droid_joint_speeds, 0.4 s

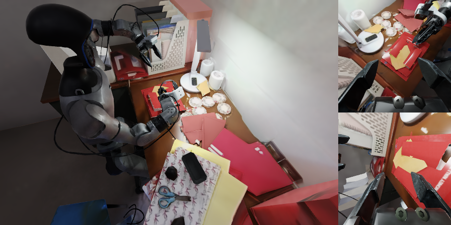R joints -45 -3 4 18 94 75 -28, 281 87 102, 12 86 -49, 25 -50 -83, 54. L joints -38 111 -31 -7 -74 28 -52, 283 227 202, 46 -55 -70, -76 -65 1, 82. Camera 150 -427 647, 18 57 -80, 95 -30 0

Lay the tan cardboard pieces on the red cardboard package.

[0.01, 0.00, 0.00, -0.01, 0.03, 0.00, -0.03, 0.35, 0.00, 0.00, 0.00, 0.00, 0.00, 0.00, 0.00, 0.00]
